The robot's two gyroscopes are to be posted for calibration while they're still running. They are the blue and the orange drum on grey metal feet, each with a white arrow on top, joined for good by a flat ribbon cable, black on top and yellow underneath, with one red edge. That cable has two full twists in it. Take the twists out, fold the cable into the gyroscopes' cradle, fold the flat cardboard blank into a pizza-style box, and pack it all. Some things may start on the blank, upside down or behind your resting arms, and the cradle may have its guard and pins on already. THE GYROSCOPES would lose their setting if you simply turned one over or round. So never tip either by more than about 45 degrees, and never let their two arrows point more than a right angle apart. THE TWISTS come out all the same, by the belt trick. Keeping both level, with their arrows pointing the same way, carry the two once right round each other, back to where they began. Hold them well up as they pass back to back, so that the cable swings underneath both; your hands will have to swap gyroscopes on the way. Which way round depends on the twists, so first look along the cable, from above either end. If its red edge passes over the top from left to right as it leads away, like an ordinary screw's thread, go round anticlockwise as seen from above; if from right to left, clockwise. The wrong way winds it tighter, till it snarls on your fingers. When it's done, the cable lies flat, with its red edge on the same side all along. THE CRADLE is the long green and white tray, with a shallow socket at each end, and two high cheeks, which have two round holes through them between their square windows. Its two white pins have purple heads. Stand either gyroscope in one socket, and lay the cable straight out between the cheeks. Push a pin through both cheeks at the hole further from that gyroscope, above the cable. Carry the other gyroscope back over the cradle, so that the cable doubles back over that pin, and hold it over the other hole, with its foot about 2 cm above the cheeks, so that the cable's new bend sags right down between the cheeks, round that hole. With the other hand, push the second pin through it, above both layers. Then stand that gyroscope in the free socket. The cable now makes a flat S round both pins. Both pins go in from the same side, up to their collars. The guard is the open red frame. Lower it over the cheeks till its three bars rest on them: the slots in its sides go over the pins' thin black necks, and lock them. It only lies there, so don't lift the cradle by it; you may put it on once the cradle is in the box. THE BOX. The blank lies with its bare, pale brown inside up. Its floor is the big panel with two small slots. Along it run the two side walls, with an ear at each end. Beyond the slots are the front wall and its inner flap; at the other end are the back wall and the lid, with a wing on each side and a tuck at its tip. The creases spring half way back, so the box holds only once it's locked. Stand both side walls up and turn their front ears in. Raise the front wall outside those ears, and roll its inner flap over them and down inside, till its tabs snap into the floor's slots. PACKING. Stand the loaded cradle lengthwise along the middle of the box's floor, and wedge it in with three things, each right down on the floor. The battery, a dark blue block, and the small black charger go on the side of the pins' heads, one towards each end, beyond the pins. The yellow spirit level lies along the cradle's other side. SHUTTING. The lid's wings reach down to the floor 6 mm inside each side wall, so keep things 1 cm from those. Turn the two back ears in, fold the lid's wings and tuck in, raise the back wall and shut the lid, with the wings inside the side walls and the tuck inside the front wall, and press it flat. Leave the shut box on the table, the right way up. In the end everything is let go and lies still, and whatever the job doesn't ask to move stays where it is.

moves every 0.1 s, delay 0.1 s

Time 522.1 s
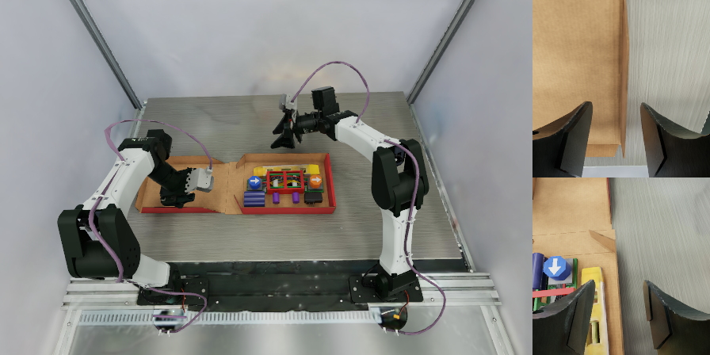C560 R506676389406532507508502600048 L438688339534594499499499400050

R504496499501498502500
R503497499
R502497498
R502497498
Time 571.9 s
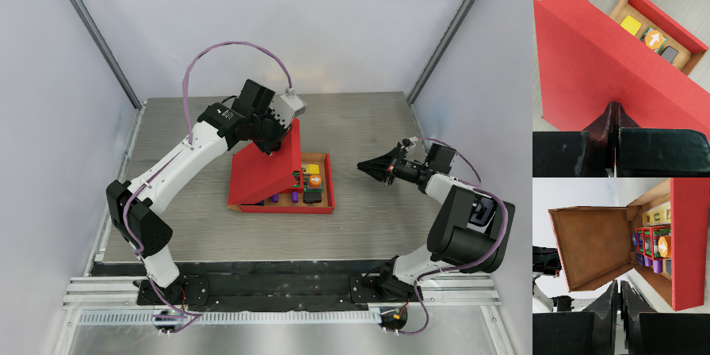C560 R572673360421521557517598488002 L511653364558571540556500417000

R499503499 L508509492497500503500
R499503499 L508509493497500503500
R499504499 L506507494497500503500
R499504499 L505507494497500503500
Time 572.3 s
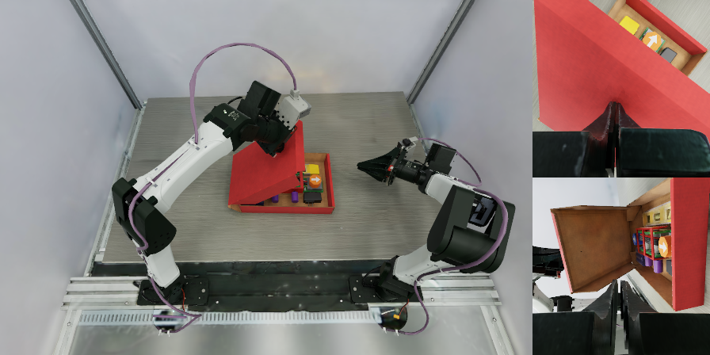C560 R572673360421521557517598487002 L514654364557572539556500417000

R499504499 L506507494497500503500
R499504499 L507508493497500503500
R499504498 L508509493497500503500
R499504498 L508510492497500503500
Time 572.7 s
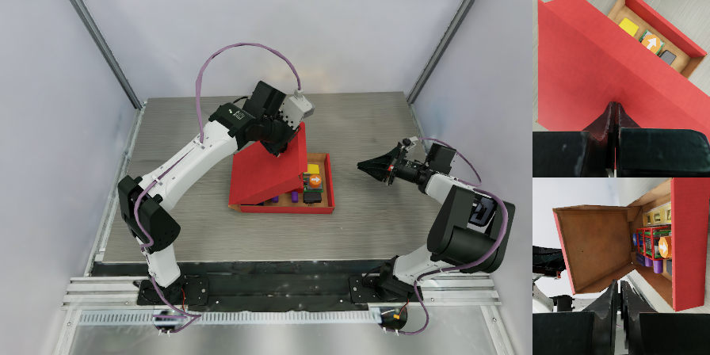C560 R572673360421521557517598487002 L516655364556573539557500418000

R499504498 L505508493497500502500
R499504498 L505508493497500502500
R499504498 L505508494
R499504498 L507509494
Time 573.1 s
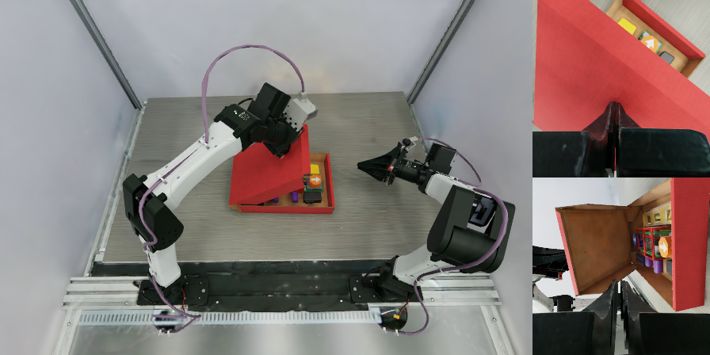C560 R572673360421521557517598487002 L518656364556574539557500418000

R499504499 L509509494
R500503499 L510509495
R500502500 L508506495
L508506496
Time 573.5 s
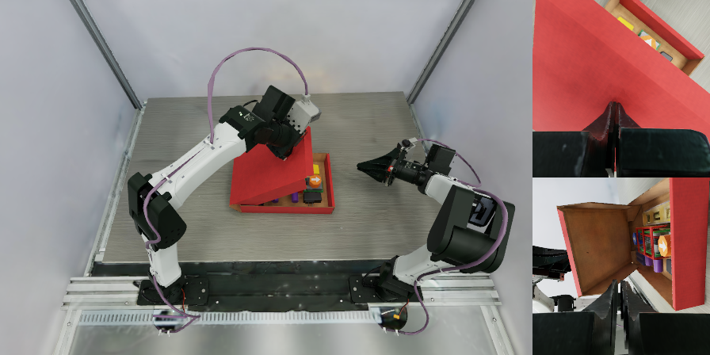C560 R572673360421521557516598487002 L520659363555575537557499418000

L508505497
L510507497
L511508497
L511508497
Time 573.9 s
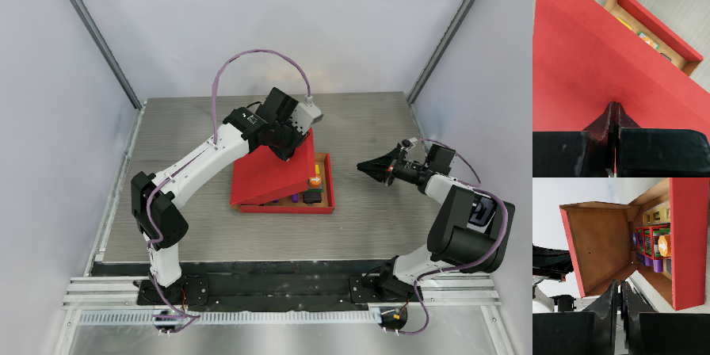C560 R572673360421521557516598487002 L521660363555575538557499418000

L508506497
L508507497
L508507497
L510508497
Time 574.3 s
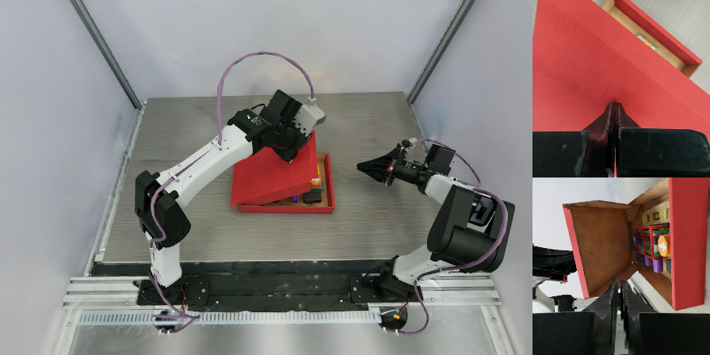C560 R572674360420521557516598486002 L523661363555575538557499418000

L510510497
L511510497
L508508497
L507508497
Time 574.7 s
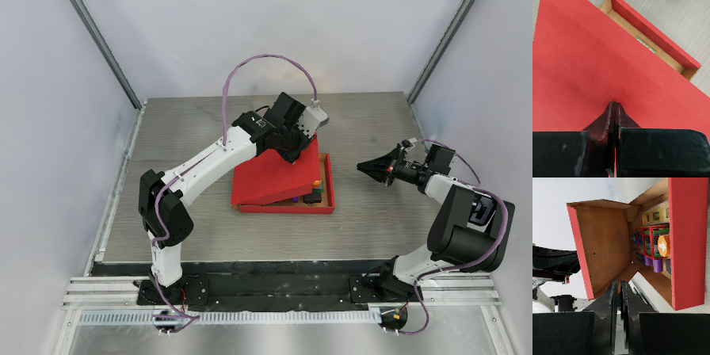C560 R572674360420521557516598486002 L526663363555575537557499418000

L507508497
L508510497
L509512496
L509513496
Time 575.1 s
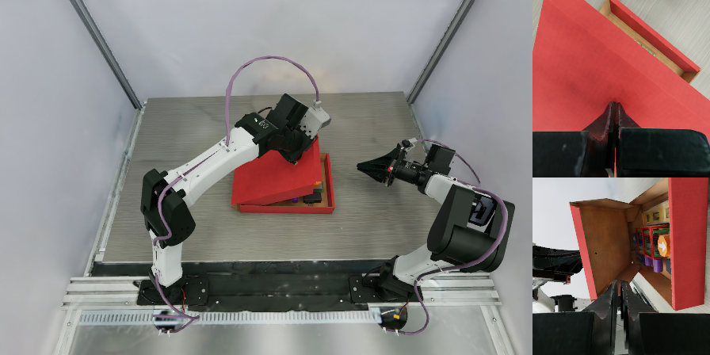C560 R572674360420521557516598486002 L527664363555574538557499418000

L507512496
L506513496
L506514495
L507515495
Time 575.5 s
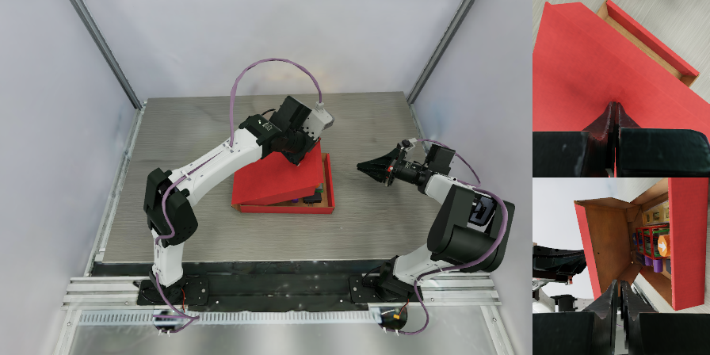C560 R572674360420521557516598486002 L529665363556574538557499418000

L507517494
L507518494498500503500
L505517494498500503500
L503516494498500503500
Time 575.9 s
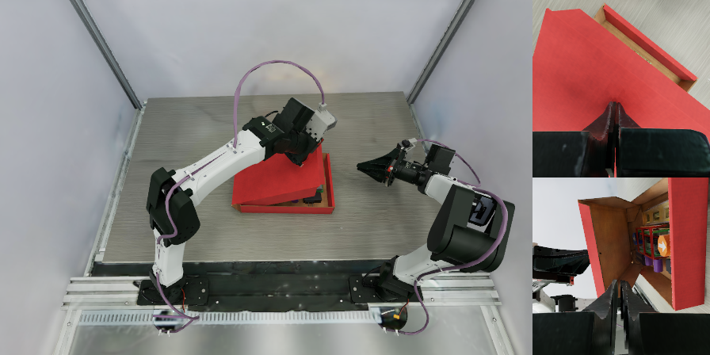C560 R572674360420521557516598486002 L531667363556574538557499418000

L501512495
L500509495
L499508495
L499509495
L499509495
L499509495
L499509494
L499509494
L499509495
L499509494
L499509494
L499509494
L499509494
L499509494
L499509495
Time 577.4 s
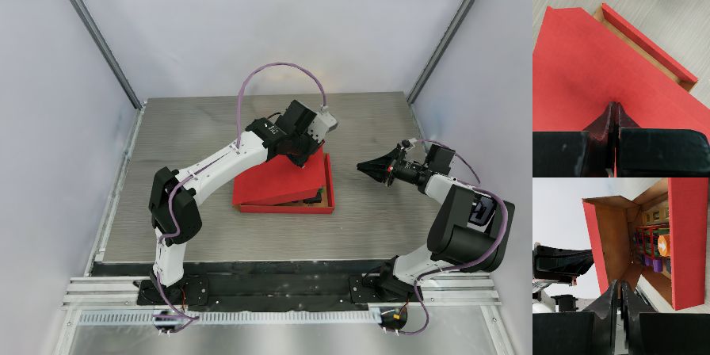C560 R572674360420521557516598486002 L532668363555574538557499418000

L499508496
L499504497
L499503498
L499503498
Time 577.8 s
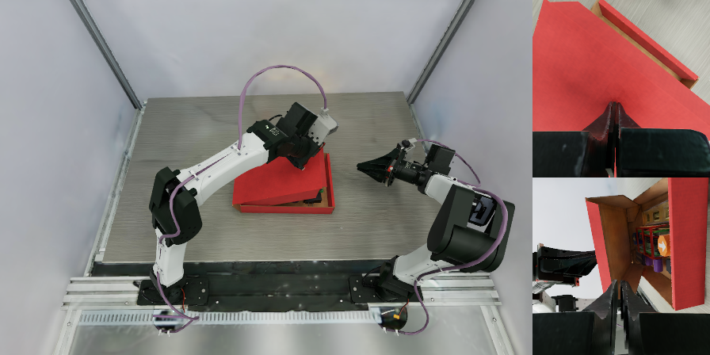C560 R572674360420521557516598486002 L532670362555575537557499418000

L499502499
L499502499
L499502499
L499502499
L499502499
L500504499
L501507499
L502509499
L504510499
L504510500
L505511500
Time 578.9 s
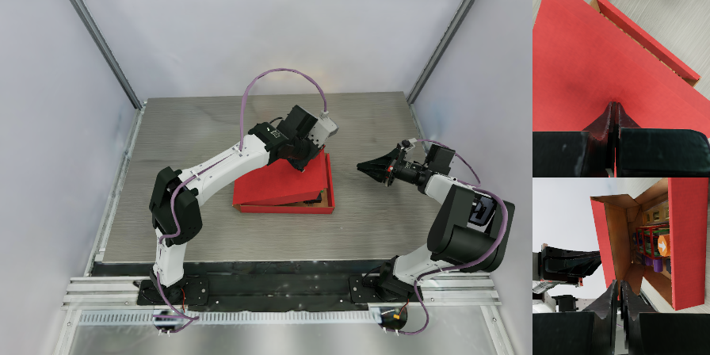C560 R572674360420521557516598486002 L532672362554575537557499418000

L505512500
L505513501
L505512501
L504512501
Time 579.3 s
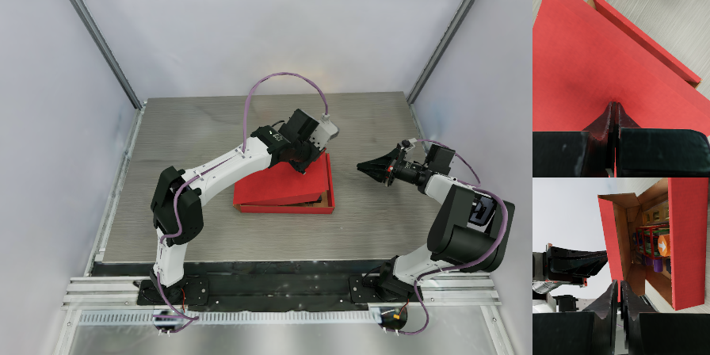C560 R572674360420521557516598486002 L534675362555575537557499418000

L503509501
L503509500
L503509501
L504511500
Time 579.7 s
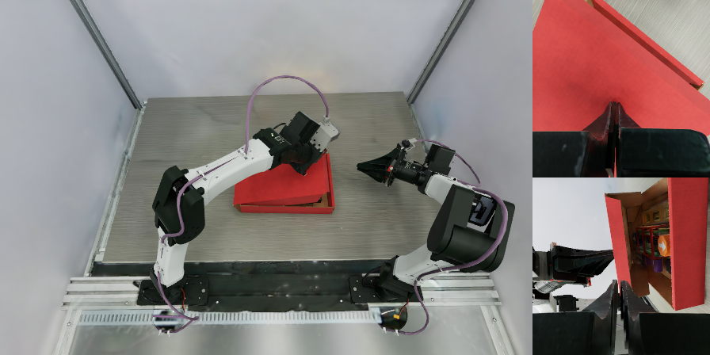C560 R572674360420521557516598486002 L534676362555575537557499418000

L504513500
L504513500
L504513500
L504512501
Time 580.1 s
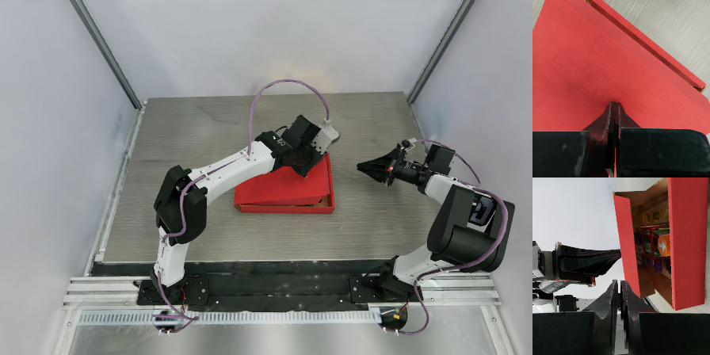C560 R572674360420521557516598486002 L535680362554575537557499418000

L504512501
L504512501
L504512501
L503513500
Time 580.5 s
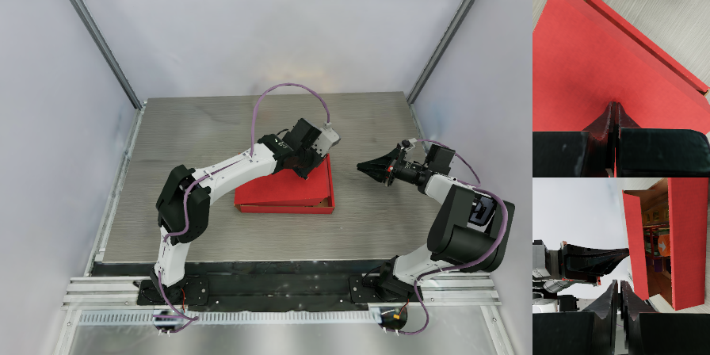C560 R572674360420521557516598486002 L536682362554575537557499418000

L503513500
L502513500
L503512501
L502509501
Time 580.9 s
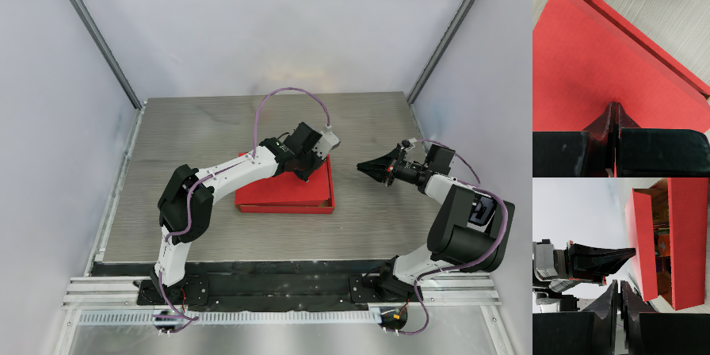C560 R572674360420521557516598486002 L537685362554575537557499418000

L502507501
L502505501
L501505501
L501505500
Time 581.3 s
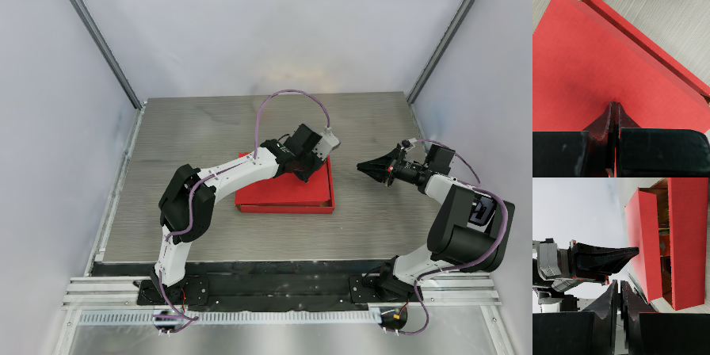C560 R572674360420521557516598486002 L537686362555575537557499418000

L500504500
L500504500
L500504500
L500504500
L500504500
L500504500
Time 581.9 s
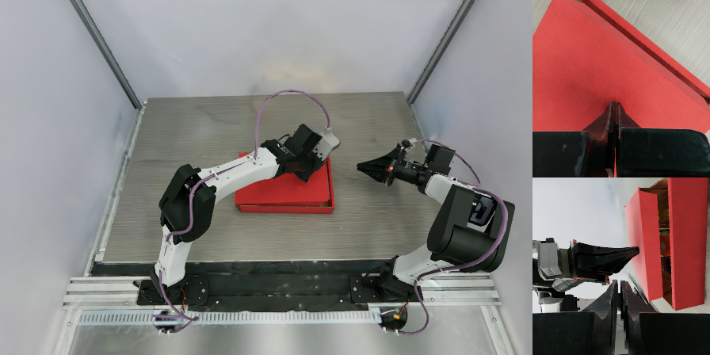C560 R572674360420521557516598486002 L537687362555575537557499418000

L500503499
hold
hold
hold
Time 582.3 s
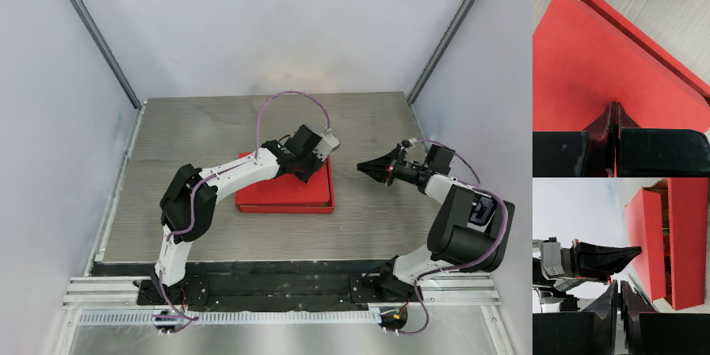C560 R572674360420521557516598486002 L537688362554575537557499418000

hold
L501502500
L501505500
L501506500
L502509500
L503509500
L503507501
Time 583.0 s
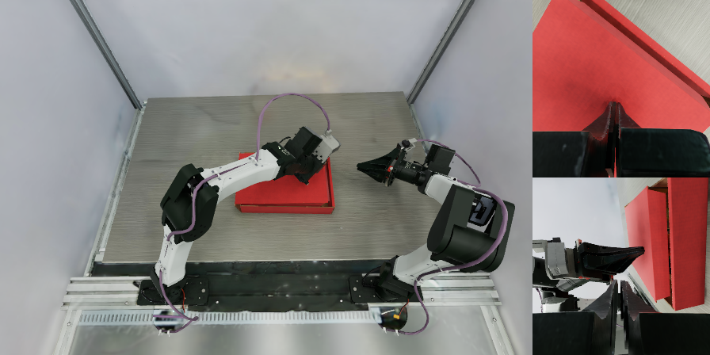C560 R572674360420521557516598486002 L537690362554575537557499418000

L505507501
L506506501
L506505501
L507504501
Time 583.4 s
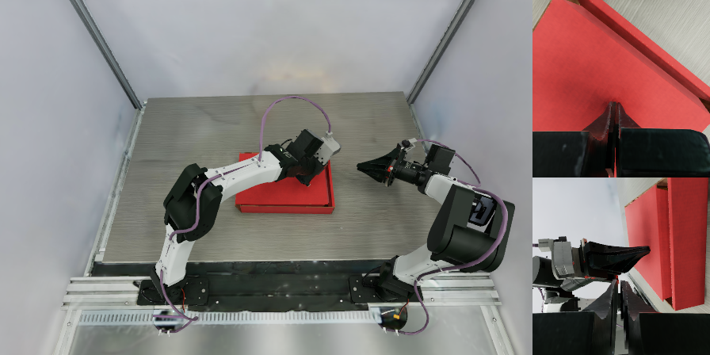C560 R572674360420521557516598486002 L539693361554576537557499418000

L508503501
L508502502
L509504502
L510505501
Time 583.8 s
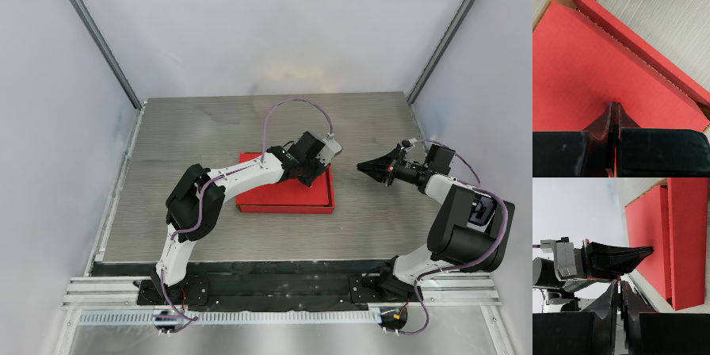C560 R572674360420521557516598486002 L540693362554575538557500418000

L510506501
L508506500
L505506500
L503506499
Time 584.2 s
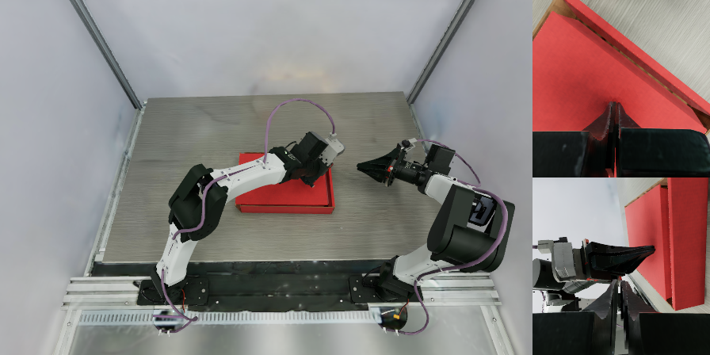C560 R572674360420521557516598486002 L542693362555574539557500418000

L502507499
L502507499
L502507499
L502507499
L502507499
L501506499
L499506498
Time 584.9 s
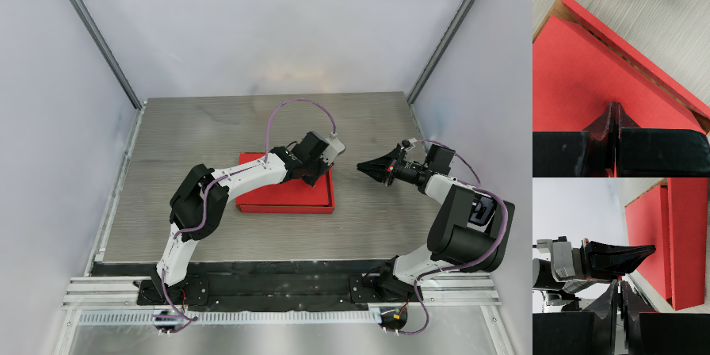C560 R572674360420521557516598486002 L543693363555574539558500418000

L498506497
L497506497
L497506497
L492485497
L486464497
L471462497
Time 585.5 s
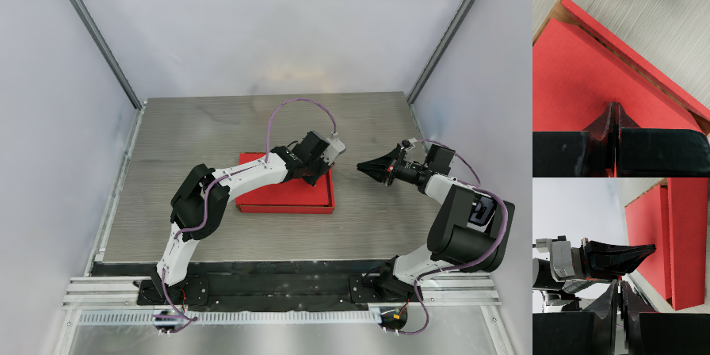C560 R572674360420521557516598486002 L542693362554575538557500418000

L460460500
L454462501502501497500
L447462503503501496500
L447465504504502495500
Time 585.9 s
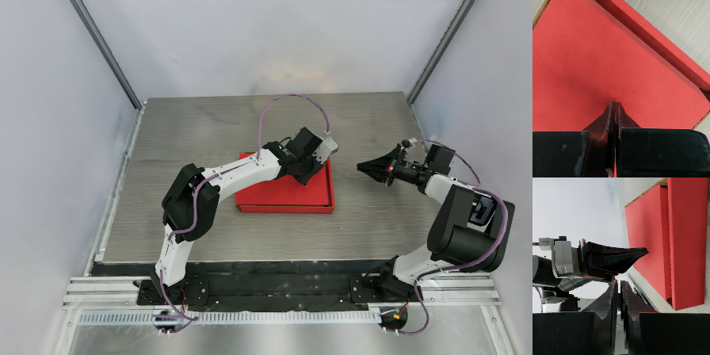C560 R572674360420521557516598486002 L531690361550579536559499419000

L450469503505503494500
L466472502505504494500
L468473502506504493500
L467472503507505493500
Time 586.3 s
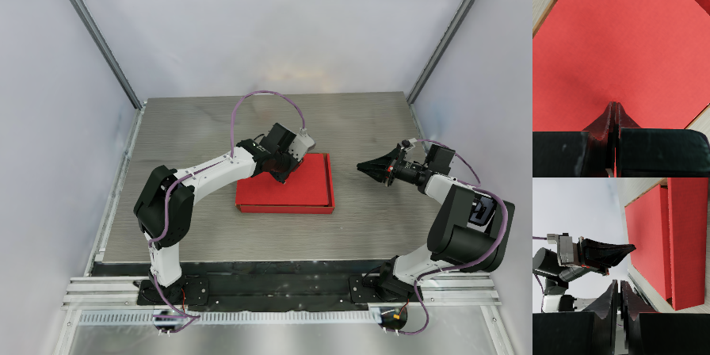C560 R572674360420521557516598486002 L517688362550579536560498420000

L458474502506505493500
L466471504507504493500
L466471506508504493500
L466474503507504493500
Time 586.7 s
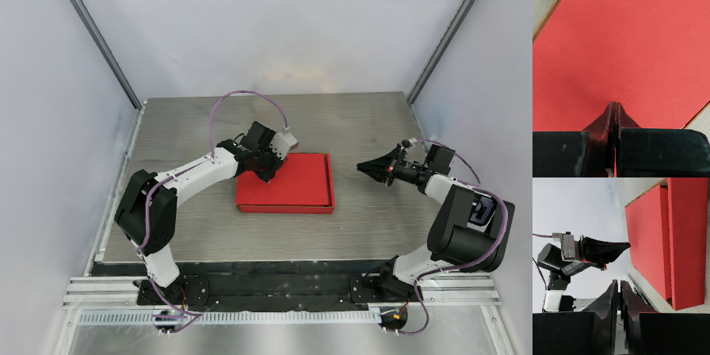C560 R572674360420521557516598486002 L505687363551578537561498421000

L459477499506505494500
L468477500506504494500
L466476501507504495500
L465478499506505495500
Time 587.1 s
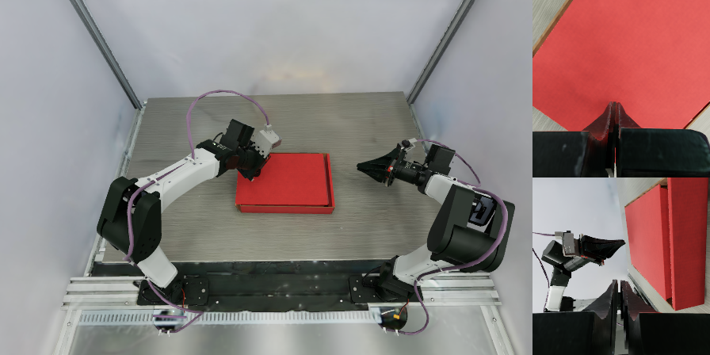C560 R572674360420521557516598486001 L494686364552577538561498421000

L458481496506506495500
L465482497505505496500
L464483495505505496500
L465485493504506496500
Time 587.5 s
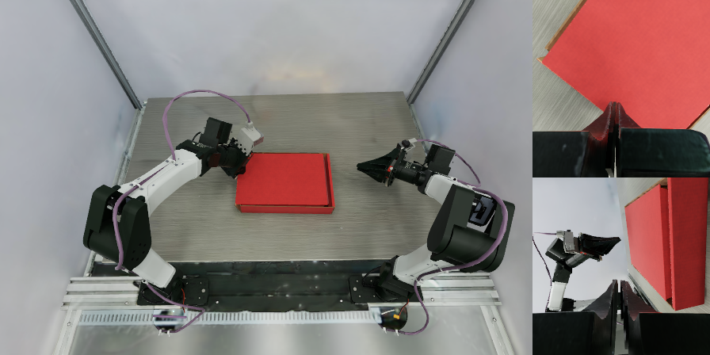C560 R572674360420521557516598486001 L482684366553575540562499421000

L459488491503506496500
L461496492504505497500
L471505491504506497500
L487515489504507497500
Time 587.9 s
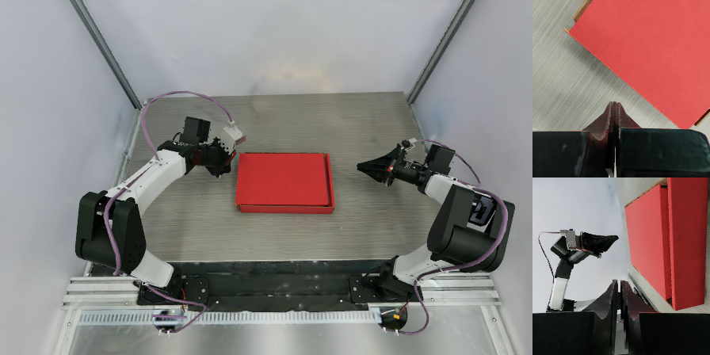C560 R572674360420521557516598486001 L469687365553575540562497422000

L497515493505507496500
L503511499507506495500
L503502503507505495500
L502502504506504496500
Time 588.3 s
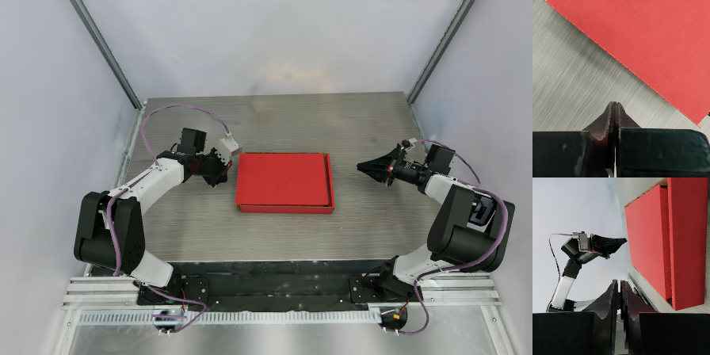C560 R572674360420521557516598486001 L469694362555575537559497419000

L501502504506503496500
L501505502505503497500
L501505500504503497500
L501503501504503497500
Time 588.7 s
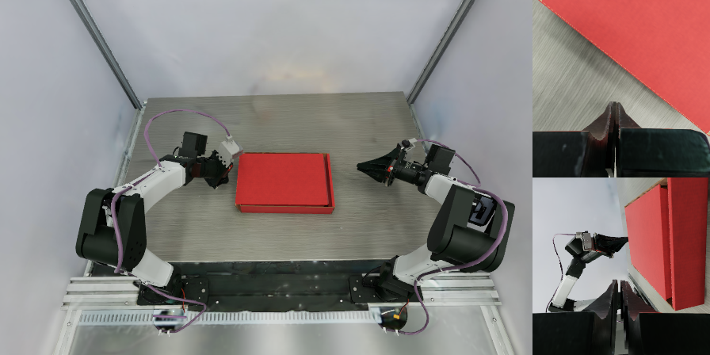C560 R572674360420521557516598486001 L469698363555574538559497419000

L501501501504503497500
L501502501504503497500
L500501500504503497500
L500499500504503497500
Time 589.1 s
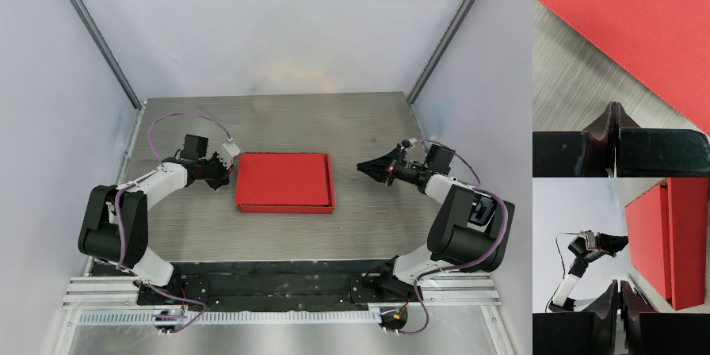C560 R572674360420521557516598486001 L469701363555574538559498419000

L500496500504503497500
L500493501504503497500
L500493500503503497500
L500494499503503497500
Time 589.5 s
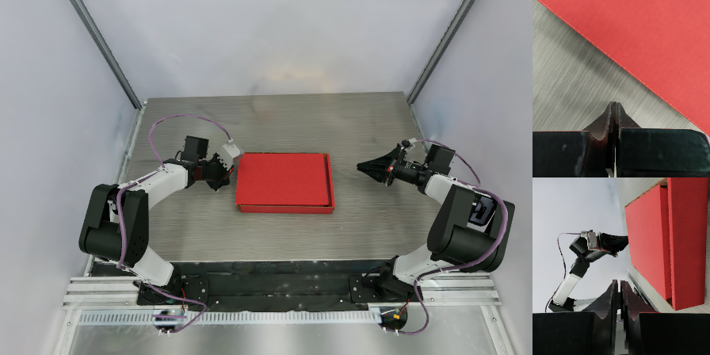C560 R572674360420521557516598486001 L469701363555574538558498419000

L500494499503502497500
L500493499503502497500
L500494498503502497500
L500494498502502497500
L500494498502502497500
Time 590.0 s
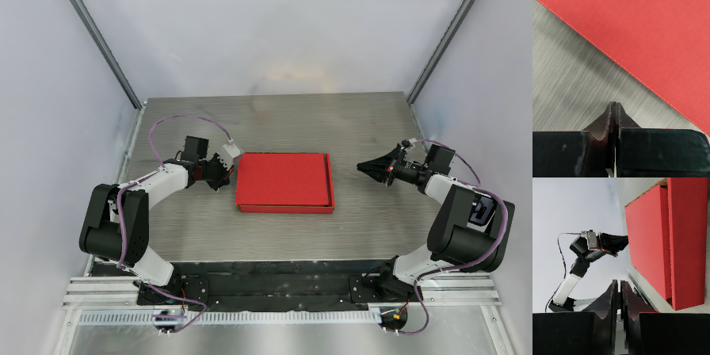C560 R572674360421521557516598486001 L469701363556574539558498419000

L500493498502502497500
L500493498502502497500
L500493498502503497500
L500493498502503497500
L500493498502502497500
L500493498502502497500
L500493498502502497500
L500493498502502497500
L500493498502502497500
L500494498502502497500
L500493499503502498500
L500493500503502499500
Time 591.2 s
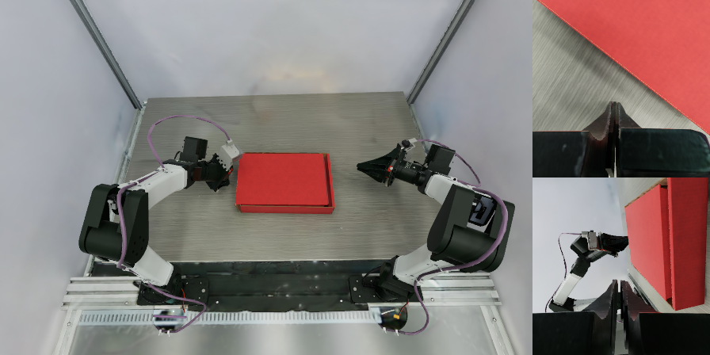C560 R572674360421521557516598486001 L469702363557573537558497419000

L501492501504502499500
L501491502504501499500
L501492502503501499500
L500491502503501499500
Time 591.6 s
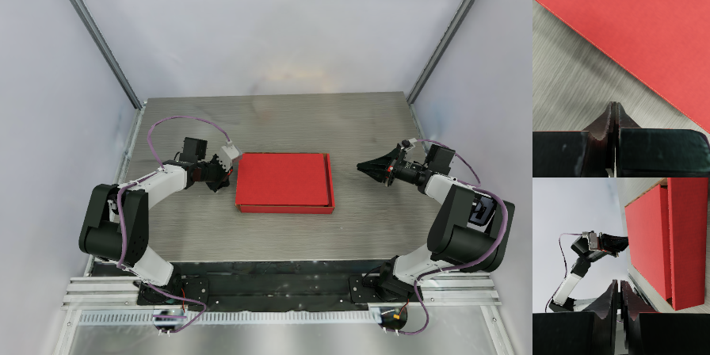C560 R572674360421521557516598486001 L469702362557573537557497418000

L500491502503501499500
L508490502503501499500
L517489502503500499500
L522488502503500499500
L525487504503500500500
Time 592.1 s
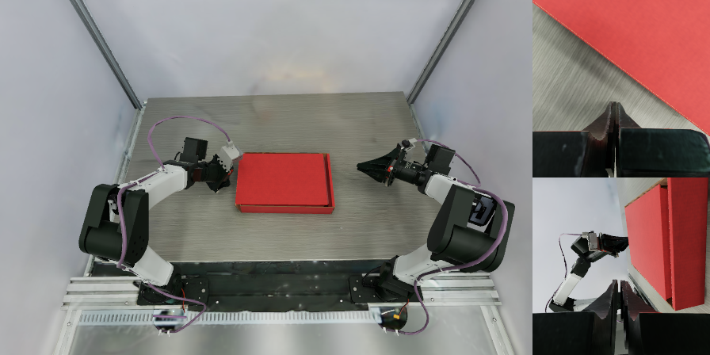C560 R572674360421521557516598486001 L472701362559572536556496417000

L516488506504498500500
L512489509504497501500
L510488512504496501500
L509489511504497501500
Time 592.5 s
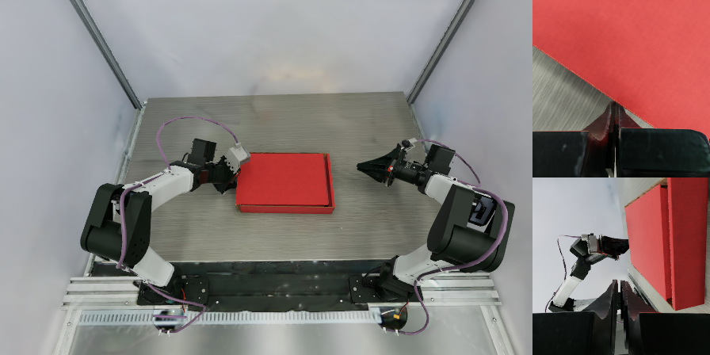C560 R572674360421521557516598486001 L476701360559573535555496417000

L512488511504497500500
L513489511504498500500
L514489511504498500500
L516489511504498499500
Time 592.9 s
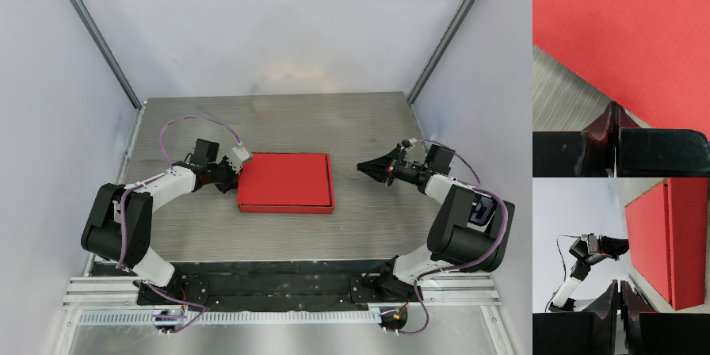C560 R572674360421521557516598486001 L477701360557573536556497417000

L518489511504499499500
L520488511504500498500
L519488511504500498500
L516488510504500497500
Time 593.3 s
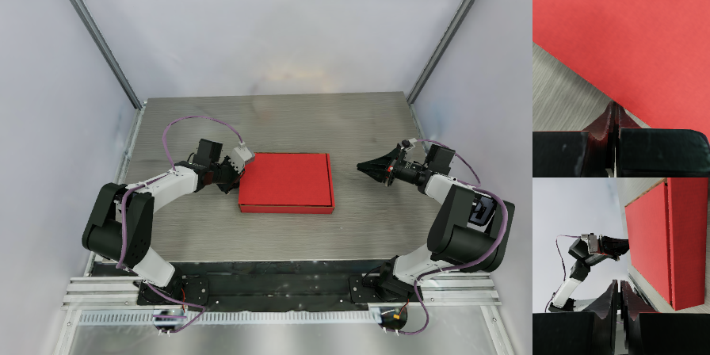C560 R572674360421521557516598486001 L478701361556574537557497418000

L514488510504500497500
L514488510504501497500
L514488511504501497500
L514488510504501497500
L514488510505501497500
L514488510505501497500
L514488510505501497500
L514488510505501497500
L514488510505501497500
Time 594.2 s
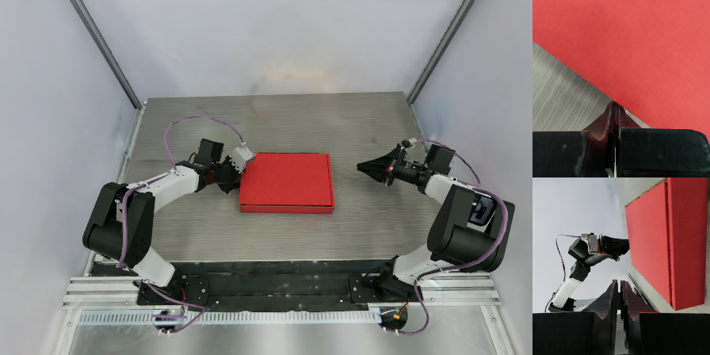C560 R572674360421521557516598486001 L479701361556574537558497418000

L513488510504501497500
L512489510504501497500
L511489510504501497500
L511489508504501497500
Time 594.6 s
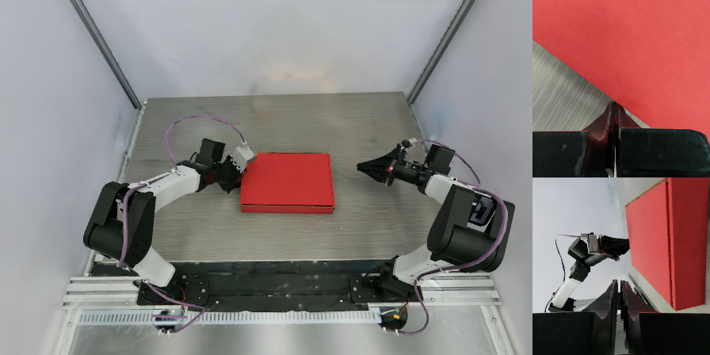C560 R572674360421521557516598486001 L479701361555574538558498419000

L511489508504501497500
L510489508504501497500
L502487508504502497500
L495485508504502497500
L487483507504502497500
L480481507503502497500
L475470506503501498500
L473461503503501499500
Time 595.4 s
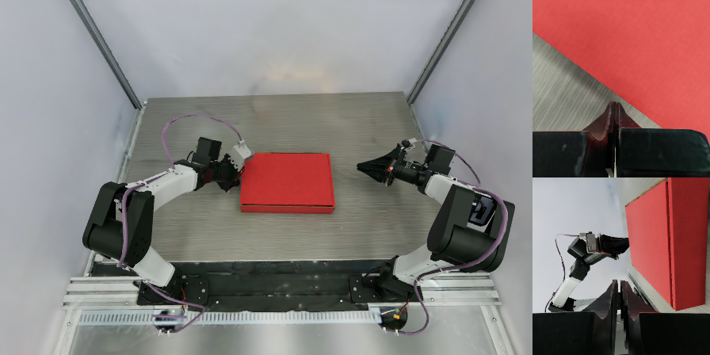C560 R572674360421521557516598486001 L476699363557572538558497419000

L475446499
L477438495
L482455492
L486477487496502502500
